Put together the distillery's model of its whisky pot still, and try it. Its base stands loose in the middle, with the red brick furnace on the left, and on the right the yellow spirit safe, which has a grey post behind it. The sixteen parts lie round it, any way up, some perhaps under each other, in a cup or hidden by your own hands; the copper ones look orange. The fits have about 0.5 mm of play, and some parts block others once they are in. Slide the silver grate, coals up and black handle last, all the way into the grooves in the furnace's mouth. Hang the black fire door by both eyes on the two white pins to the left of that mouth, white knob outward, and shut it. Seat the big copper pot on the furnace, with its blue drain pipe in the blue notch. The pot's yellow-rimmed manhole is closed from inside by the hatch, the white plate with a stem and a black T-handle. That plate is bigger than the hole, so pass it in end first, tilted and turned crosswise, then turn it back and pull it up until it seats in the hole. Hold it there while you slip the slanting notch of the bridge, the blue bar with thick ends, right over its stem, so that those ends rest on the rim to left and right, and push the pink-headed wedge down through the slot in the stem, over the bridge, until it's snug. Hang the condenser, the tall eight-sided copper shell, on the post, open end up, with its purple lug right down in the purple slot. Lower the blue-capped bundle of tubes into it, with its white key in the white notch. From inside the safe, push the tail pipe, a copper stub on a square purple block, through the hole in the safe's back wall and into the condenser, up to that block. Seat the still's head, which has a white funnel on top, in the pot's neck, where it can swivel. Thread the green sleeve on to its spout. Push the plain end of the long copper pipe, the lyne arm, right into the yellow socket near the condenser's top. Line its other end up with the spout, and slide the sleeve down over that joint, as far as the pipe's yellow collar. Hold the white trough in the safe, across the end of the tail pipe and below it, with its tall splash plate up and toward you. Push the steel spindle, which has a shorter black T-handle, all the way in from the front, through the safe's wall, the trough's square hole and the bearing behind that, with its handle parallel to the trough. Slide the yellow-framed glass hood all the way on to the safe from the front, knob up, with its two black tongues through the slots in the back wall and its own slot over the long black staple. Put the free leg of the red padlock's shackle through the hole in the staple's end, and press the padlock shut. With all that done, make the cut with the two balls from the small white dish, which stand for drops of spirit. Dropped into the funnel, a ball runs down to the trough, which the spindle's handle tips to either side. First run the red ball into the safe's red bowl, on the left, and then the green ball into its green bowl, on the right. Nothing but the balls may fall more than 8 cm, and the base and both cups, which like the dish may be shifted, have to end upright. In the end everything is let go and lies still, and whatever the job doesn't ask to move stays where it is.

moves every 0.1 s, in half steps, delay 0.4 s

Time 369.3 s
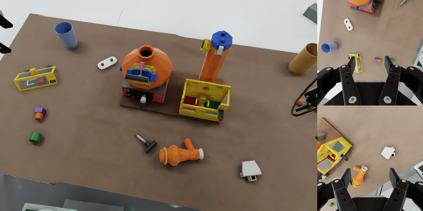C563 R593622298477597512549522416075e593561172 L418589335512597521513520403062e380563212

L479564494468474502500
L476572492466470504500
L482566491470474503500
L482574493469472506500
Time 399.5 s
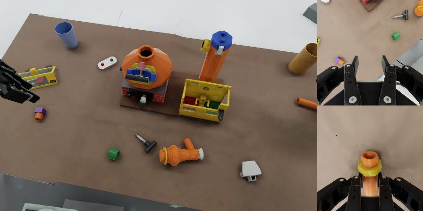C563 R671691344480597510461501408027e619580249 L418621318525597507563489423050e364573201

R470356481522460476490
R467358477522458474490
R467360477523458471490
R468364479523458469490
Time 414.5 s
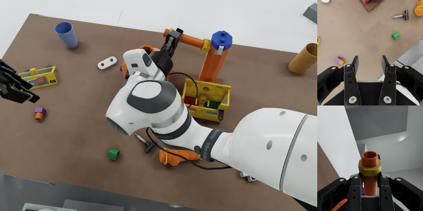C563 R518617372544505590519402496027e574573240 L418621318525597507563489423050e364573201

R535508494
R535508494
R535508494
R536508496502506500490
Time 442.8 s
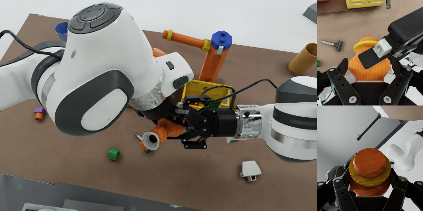C563 R505623298400499497501571429073e609559207 L512629299535594495587466465087e395559228

hold
L498498500500498500460
L498498500500498500460
L498498500500498500460
L498498500500498500460
L498498500500498500460
L498498500500498500460
hold
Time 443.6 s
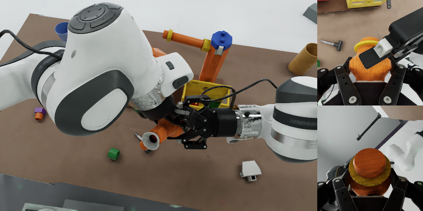C563 R505623298400499497501571429073e609559207 L512629299535594495587466465073e395559228

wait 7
R500500502500500500515
R500500502500500500515
R500500502500500500515
R500500502500500500512
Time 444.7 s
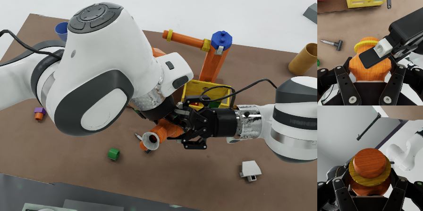C563 R504623298400499497501571429073e609559207 L512629298535594495588466466073e394559228

hold
R498504502
R498506502
R498506502
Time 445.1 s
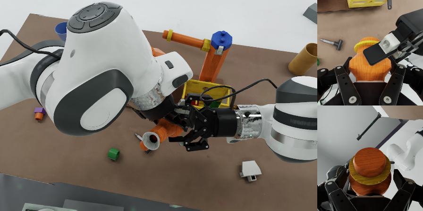C563 R505622298400499497501571429087e609559207 L512628299535594495588466468073e394559228

R498506502
R498506502
R498506502
R498506502
R498504502
R498504502
R498504502
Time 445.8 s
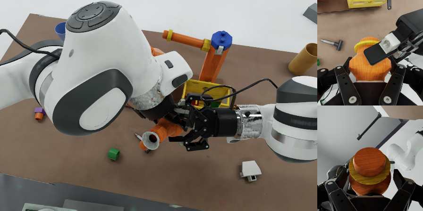C563 R505622298400499497501571429087e609559207 L512628299535594496588466467073e394559228

R498504502
R498504502
R498504500
hold
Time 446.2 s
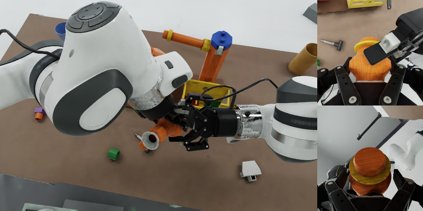C563 R505622298400499497501571429087e609559207 L512628299535594496588466466073e394559228

hold
hold
hold
hold
R508498501
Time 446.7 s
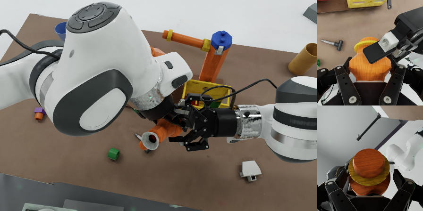C563 R505623298400499497501570429087e609559207 L512628299535594496588466466073e394559228

R518498501
R537498501
R553498499
R573502497 L502496500
R586504494 L502492500498496498490
R594510491 L501474504493490497490
R595518487 L501456506491482496490
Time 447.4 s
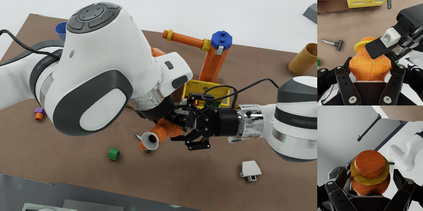C563 R507624299400500498501570429087e609559207 L512628299535594496588466466073e394559228

R589522484 L497432517484470493490
R578526482 L492414526478462492490
R560524483 L484410544472456491490
R546522484 L482414556468454490490
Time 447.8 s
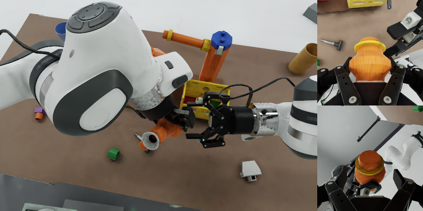C563 R518626301400500498502571429087e611559207 L512628299535594496588466467073e394559228

R528518485 L488438545472466491490
R516516485e486498503 L492454554472466491490
R508512486e488498500 L495466564470466491490
R506510487 L502478557472470493490
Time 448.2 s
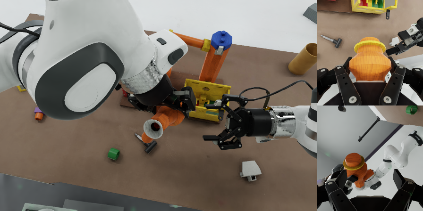C563 R529628301400499498500569428087e613559207 L511618304539592496591461486073e394559228

R504508487 L500482569470470493490
R504506487506498499500 L500486579468466492490
R504504487 L504486566470472493490
R503504491 L501488575468470492490
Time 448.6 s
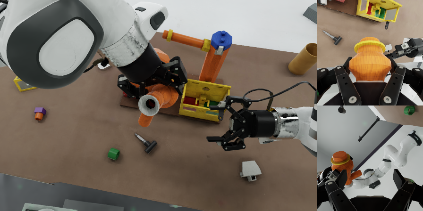C563 R532630301400499498500569428087e612559207 L507611312543590495590457506073e394559229

R503502493 L501488581466468492490
R501500496 L502488569470472491490
L500490577468470492490
L501490581466468492490
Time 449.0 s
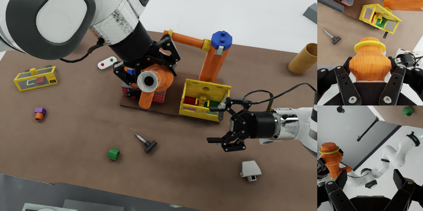C563 R532630300400500497501571429087e612559207 L504609322547588493587456524073e397559234

L502490569470472493490
L500492577468472492490
L501492583466468492490
L503492571470474491490
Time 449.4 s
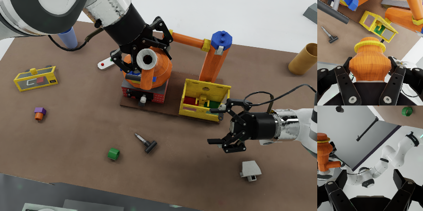C563 R532631299400500497502571430087e612559207 L502609333550586491580457541073e400559240

L500492579468472492490
L499494586466470492490
L501492573468474494490
L499498582468474492490
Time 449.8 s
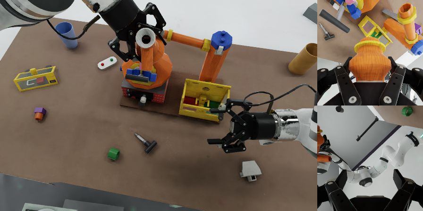C563 R532631299400500497502571430087e612559207 L499609343554584489572462558073e403560247

L500500587464470492490
L501500573468476492490
L499514573466474492490
L501524573464472492490
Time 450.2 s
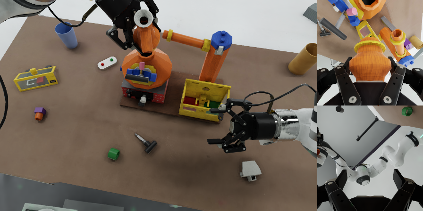C563 R532631299400500497502571430087e612559207 L497609354557581487562468572073e406562255

L503540562462470493490
L503552552462470493490
L506556535466474492490
L510550523470476493490
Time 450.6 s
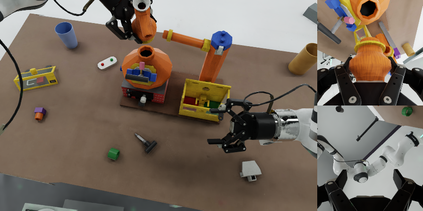C563 R532631299400500497502571430087e612559207 L495611364561578485550477583073e408566263

L511532514479482494490
L510526510482486493490
L507522507484488493490
L507520507486488492490
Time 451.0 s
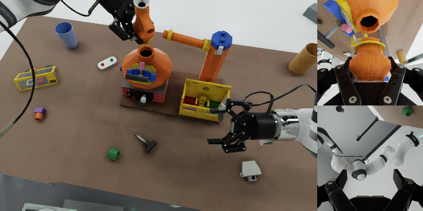C563 R532631299400499497502571430087e612559207 L494620370563575482538490592073e410569270

L506520509488490492490
L508520509491492494490
L508518509493492493490
L508514511493494493490
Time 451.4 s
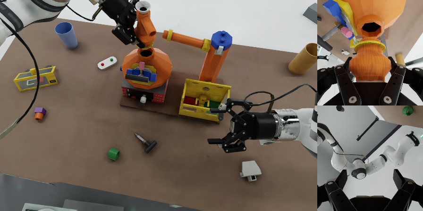C563 R532630299400499497501571430087e612559207 L494625371564574480534496594073e411570271

L508514509495494493490
L510514508495494493490
L510510508495496493490
L510506508495496493490
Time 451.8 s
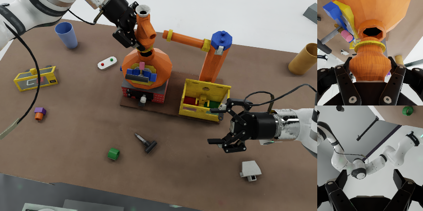C563 R532630299400499497501571430087e612559207 L494628371565573480532498595073e411570272

L510502508497496492490
L510500508497496492490
L512500508497496492490
L511500506497498492490
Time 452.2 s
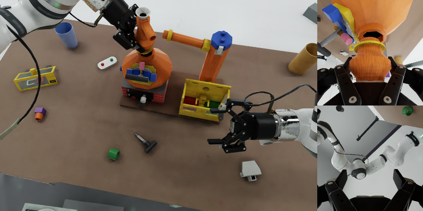C563 R532630299400499497502571430087e612559207 L494629371565573480531499595073e411570272

L507502507497498494490
L503502508
L501502506
L501498504
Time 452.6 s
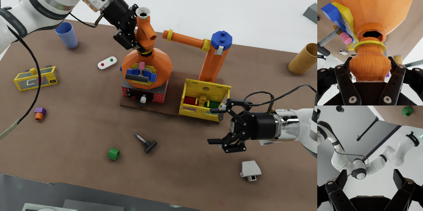C563 R532631299400499497502571430087e612559207 L494629371566573480530499595073e411570272

L500496502
L500496502
hold
hold
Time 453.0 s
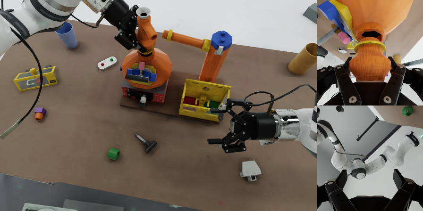C563 R532631299400499497501571430087e612559207 L495630372567571480529500596073e411570272

hold
hold
hold
hold
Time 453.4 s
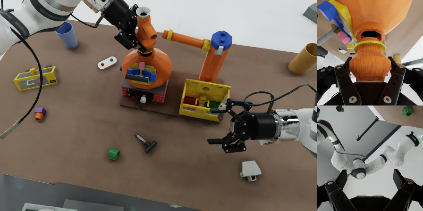C563 R532630299400499497501571430087e612559207 L495630372568571480529499596073e411570272

L500504500
L500508500
L500512500
L500514500
L500514500
L500512500
L500508500
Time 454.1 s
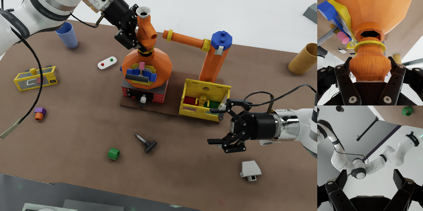C563 R532631299400499497502571430087e612559207 L495630372568571480529499596073e411570273

L500504500
hold
hold
hold
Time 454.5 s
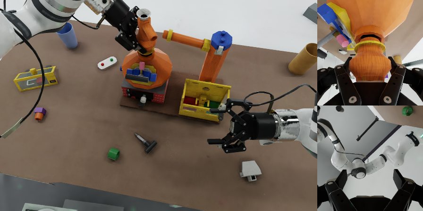C563 R532630299400499497502571430087e612559207 L495632372567571479530500595073e412571273

L500508498
L500514498
L501514496
L501518496
L501520496
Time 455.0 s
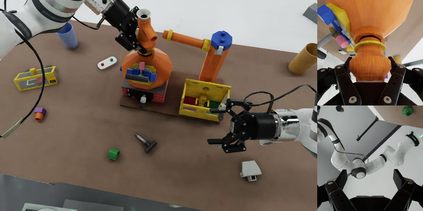C563 R532630299400499497502571430087e612559207 L495632373567571480530500596073e412571273

L500520498
L500522498
L500524500
L500522500
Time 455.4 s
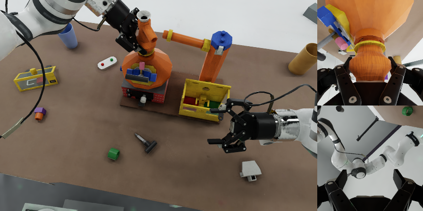C563 R532630299400499497501571430087e612559207 L495634372567571479530499596073e412571273

L500522498
L500528498
L500530498
L500500500
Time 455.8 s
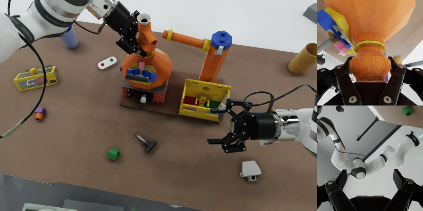C563 R532630299400499497502571430087e612559207 L495636372567571479530500596073e412571274

L500500500500500500490
hold
hold
R486504499496502499500
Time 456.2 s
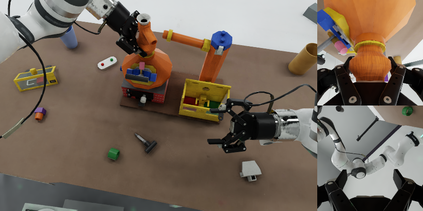C563 R532631299400499497502571430087e612559207 L495636372568571479530499595073e412571274

R471508495491504496500
R447522489482508489474
R428532485475512486474
R435526487478512492475
R436536485478514492490
R439548489476516492500
R437560489472518489500
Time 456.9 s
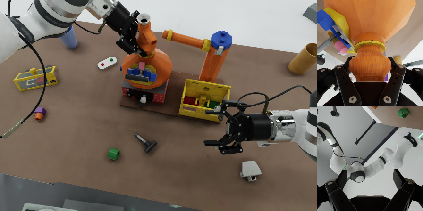C563 R528633299400505499504567426080e613559206 L495636372568570479530499595073e412571274

R432568486472518489500
R430572486469520487500
R431576488469520487500
R452560494478514490500
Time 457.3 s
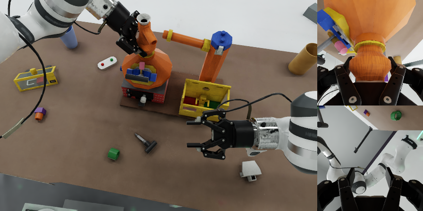C563 R519639296401511503504558418062e613559204 L495636372568570479530499595073e412571274

R453566498480514489500
R450576503477518488500
R439590501473522485500
R449578499479516487500
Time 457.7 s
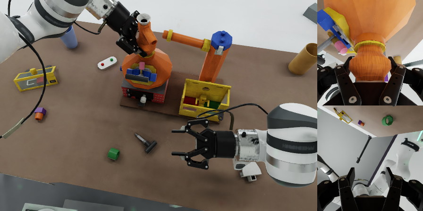C563 R509648293402518509500545411062e611559205 L495636372568570479530499595073e412571274

R445582498479514486500
R443584502477518486500
R434590504473522487500
R444574506481516487500
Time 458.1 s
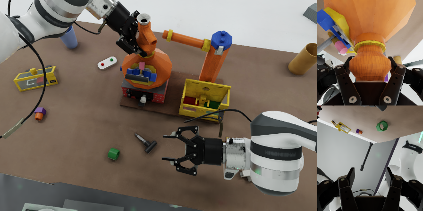C563 R502655291404524514495535406062e607558207 L495636372568570479530499595073e412571274

R437574509481516487500
R430574515479520486500
R422576516477524486500
R409580516475524484500
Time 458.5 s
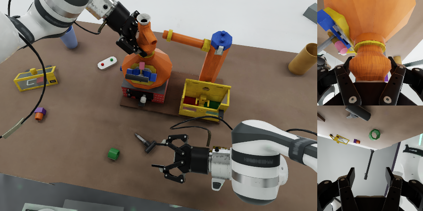C563 R496663288407531518489524404062e599558209 L495636372568570479530499595073e412571274

R406578521477524484500
R413576526479522486500
R423570532484520489500
R435566534488516490500
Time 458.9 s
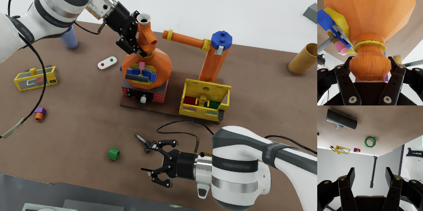C563 R488670286410537523481514403062e591558211 L495636372568570479530499595073e412571274

R447562534490514492500
R455556531493512493500
R460552528493510495500
R469546522495508495500
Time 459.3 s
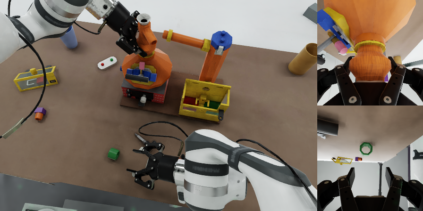C563 R477675287414545526473504404062e579560212 L495636372568570479530499595073e412571274

R473544519497508496500
R473544517497506496500
R471546518497506496500
R469548518497506496500
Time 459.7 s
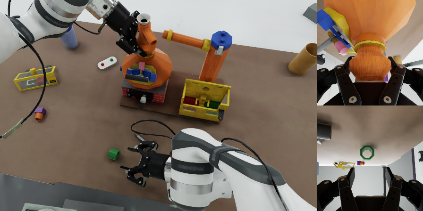C563 R472678289416547528469501405062e573562213 L495636372568570479530499595073e412571274

R471548518499506496500e447524522
R474546515499506496500e453524521
R481544516499504496500
R487540519
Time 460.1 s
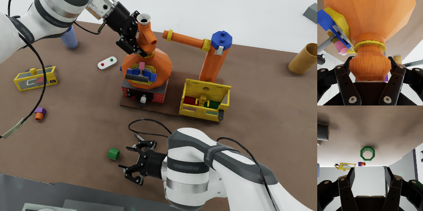C563 R471679290417548528468500405062e570563213 L495636372568570479530499595073e412571274

R489540520
R489540518
R491540516
R494536511
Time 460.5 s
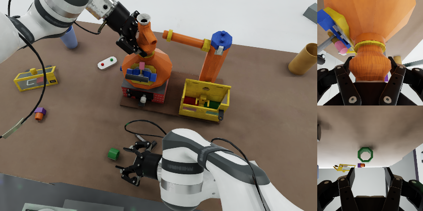C563 R468680290417549528467499406062e569564214 L495636372568570479530499595073e412571274

R497528507
R498514502
hold
R502492498
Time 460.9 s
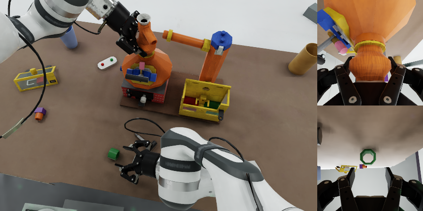C563 R468682292418549530465499406062e566565215 L495636372568570479530499595073e412571274

R504488497
R503488495
R503490495
R503490495
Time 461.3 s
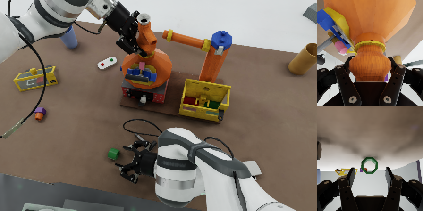C563 R467686293419550530466500406062e563566216 L495636372568570479530499595073e412571274

R503490495
R505492495
R505494495
R507498495
R507502495
R507504495
R506502497
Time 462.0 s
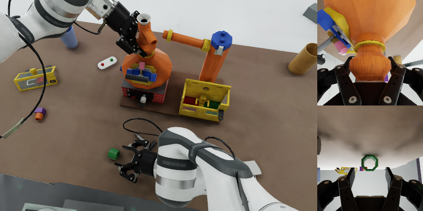C563 R466685293418549530466500406062e563566216 L495636372568570479530499595073e412571274

hold
hold
hold
hold
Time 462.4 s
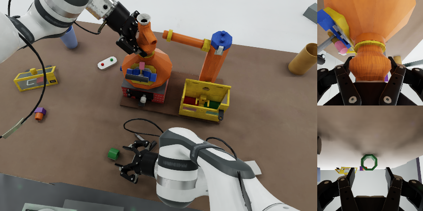C563 R467685292418550530466500406062e564566216 L495636372568570479530499595073e412571274

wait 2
R494504503
R491508504
R481514508
R474518513
R474518513
R468522514
R464528517
R460530517
R460532515
R460534515
